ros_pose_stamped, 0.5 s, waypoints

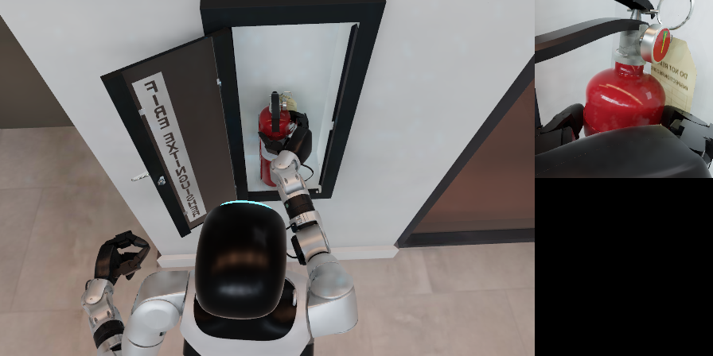R 470 -16 950, 70 70 -14, 71 -69 12, 74, tips -16 41 135, -18 129 129, -48 46 58. L 156 254 871, 40 -91 1, 91 40 3, 0, tips -1 78 122, 0 84 127, 45 45 60. Camera -153 -46 1743, 51 4 -86, 8 -100 0
right_pose: {position: {x: 0.4705, y: -0.0159, z: 0.9496}, orientation: {x: -0.679, y: -0.328, z: -0.621, w: 0.214}}
right_gripper: {position: 0.0744}
right_thumb: {thumb_x: -0.0161, thumb_y: 0.0410, thumb_z: 0.1348}
right_index: {index_x: -0.0182, index_y: 0.1287, index_z: 0.1290}
right_middle: {middle_x: -0.0481, middle_y: 0.0457, middle_z: 0.0584}
left_pose: {position: {x: 0.1556, y: 0.2539, z: 0.8711}, orientation: {x: 0.392, y: 0.585, z: -0.380, w: 0.600}}
left_gripper: {position: 0.0000}
left_thumb: {thumb_x: -0.0006, thumb_y: 0.0785, thumb_z: 0.1219}
left_index: {index_x: 0.0000, index_y: 0.0841, index_z: 0.1268}
left_middle: {middle_x: 0.0453, middle_y: 0.0452, middle_z: 0.0601}

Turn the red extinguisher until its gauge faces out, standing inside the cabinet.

right_pose: {position: {x: 0.4768, y: -0.0263, z: 0.9500}, orientation: {x: -0.727, y: -0.218, z: -0.644, w: 0.095}}
right_gripper: {position: 0.0589}
right_thumb: {thumb_x: -0.0161, thumb_y: 0.0411, thumb_z: 0.1348}
right_index: {index_x: -0.0182, index_y: 0.1288, index_z: 0.1289}
left_pose: {position: {x: 0.1557, y: 0.2540, z: 0.8715}, orientation: {x: 0.390, y: 0.585, z: -0.381, w: 0.600}}
left_thumb: {thumb_x: -0.0007, thumb_y: 0.0790, thumb_z: 0.1216}
left_index: {index_x: 0.0003, index_y: 0.0851, index_z: 0.1274}
